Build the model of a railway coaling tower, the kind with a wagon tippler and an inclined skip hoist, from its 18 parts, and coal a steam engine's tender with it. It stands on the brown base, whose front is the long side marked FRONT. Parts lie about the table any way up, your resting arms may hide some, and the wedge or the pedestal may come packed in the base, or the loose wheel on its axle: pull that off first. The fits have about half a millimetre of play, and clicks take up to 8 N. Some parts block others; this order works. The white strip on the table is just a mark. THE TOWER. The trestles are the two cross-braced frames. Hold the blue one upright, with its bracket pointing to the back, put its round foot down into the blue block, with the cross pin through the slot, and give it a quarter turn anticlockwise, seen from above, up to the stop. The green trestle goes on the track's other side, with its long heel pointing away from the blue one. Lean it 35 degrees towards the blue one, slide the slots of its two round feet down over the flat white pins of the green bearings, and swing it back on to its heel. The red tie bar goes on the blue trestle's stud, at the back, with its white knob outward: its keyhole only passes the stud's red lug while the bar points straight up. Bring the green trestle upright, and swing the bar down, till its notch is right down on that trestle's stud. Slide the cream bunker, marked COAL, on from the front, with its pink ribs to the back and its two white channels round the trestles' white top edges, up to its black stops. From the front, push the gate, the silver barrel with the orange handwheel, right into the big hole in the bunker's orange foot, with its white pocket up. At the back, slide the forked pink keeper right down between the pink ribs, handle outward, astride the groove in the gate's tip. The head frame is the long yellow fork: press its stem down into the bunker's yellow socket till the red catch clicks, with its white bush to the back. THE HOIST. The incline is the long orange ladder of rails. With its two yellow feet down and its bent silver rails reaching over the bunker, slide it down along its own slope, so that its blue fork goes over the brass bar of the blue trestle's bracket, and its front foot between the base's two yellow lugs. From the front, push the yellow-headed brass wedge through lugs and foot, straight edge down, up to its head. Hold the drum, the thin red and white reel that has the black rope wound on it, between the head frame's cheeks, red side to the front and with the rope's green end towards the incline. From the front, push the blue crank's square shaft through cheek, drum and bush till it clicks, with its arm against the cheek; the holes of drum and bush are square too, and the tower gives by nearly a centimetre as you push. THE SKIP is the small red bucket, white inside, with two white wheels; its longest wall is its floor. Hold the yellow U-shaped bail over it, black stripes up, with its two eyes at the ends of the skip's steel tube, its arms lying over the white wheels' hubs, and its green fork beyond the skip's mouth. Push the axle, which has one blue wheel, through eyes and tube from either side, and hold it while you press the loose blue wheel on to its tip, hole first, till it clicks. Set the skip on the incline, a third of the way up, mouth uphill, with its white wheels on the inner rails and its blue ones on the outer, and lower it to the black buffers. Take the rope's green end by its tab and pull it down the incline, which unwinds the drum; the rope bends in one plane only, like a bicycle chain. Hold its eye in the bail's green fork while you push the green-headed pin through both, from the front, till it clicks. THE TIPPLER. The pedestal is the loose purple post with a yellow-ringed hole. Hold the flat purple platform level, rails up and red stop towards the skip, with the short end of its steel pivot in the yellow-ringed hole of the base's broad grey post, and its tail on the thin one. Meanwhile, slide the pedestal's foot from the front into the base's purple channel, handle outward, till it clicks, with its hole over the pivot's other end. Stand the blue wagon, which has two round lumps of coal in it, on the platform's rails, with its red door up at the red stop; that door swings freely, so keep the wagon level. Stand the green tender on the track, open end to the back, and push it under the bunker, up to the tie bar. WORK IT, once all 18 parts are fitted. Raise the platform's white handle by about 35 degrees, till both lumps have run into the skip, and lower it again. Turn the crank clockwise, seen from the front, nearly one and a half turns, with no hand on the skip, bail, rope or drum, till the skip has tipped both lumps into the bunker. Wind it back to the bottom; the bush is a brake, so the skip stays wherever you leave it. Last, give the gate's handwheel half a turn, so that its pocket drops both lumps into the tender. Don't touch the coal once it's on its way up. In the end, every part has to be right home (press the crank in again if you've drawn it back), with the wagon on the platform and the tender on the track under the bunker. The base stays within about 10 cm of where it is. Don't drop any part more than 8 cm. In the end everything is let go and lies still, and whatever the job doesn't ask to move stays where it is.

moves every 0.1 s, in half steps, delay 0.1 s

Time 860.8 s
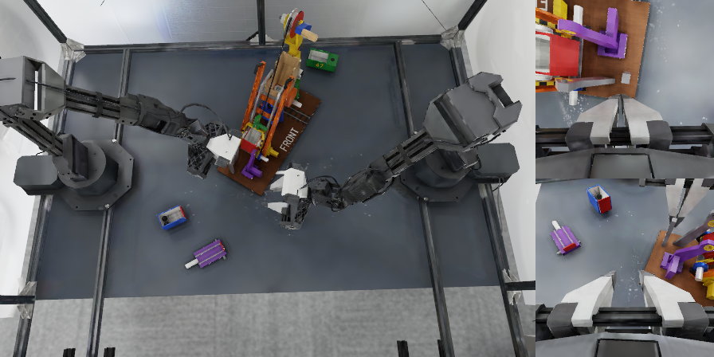C573 R491725306415550515517499599031 L462735333533594491461505408001

R517508548499542502500
R523510545500540500500
R522510538501534498500
R521508528501526498500
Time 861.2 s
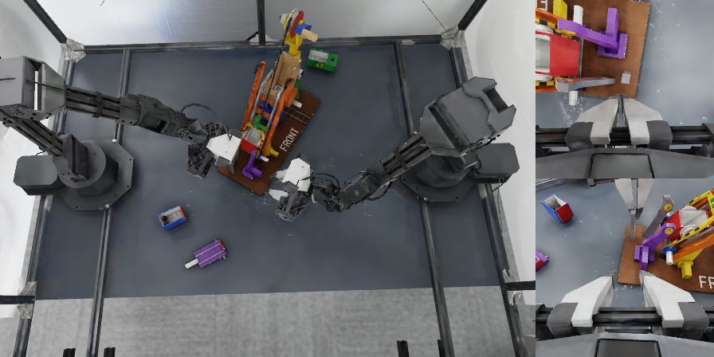C573 R495728316422550538545502589031 L462735333533594491461505408001

R505508519503514499500
R494510510503506499500
R489508508
R487504511
